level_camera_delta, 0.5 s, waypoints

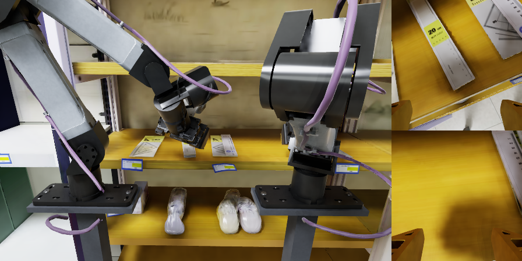R 298 232 612, 9 68 73, 99 1 -13, 55. L -28 207 578, 15 69 71, 90 20 -38, 72. Camera 282, 0 31 95, 100 0 0

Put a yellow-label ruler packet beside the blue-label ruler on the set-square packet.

R547472489512486496501 L521503541514457492502
